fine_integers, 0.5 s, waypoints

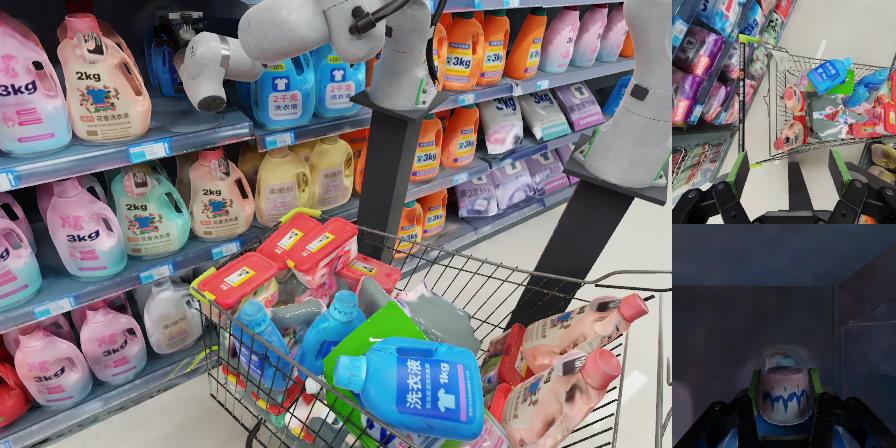R 230 -882 1137, -42 -84 35, -89 45 2, 53. L 349 342 1405, 48 0 -88, 2 -100 2, 88. Camera 1058 193 1454, -68 -40 -61, -56 83 8
22961,-88245,113704,6832,-10683,9434,5283,34949,34218,140467,30330,441,7752,8754

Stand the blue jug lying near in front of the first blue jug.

23252,-88737,113220,6648,-10695,9640,8760,34946,34217,140467,30330,440,7751,8760
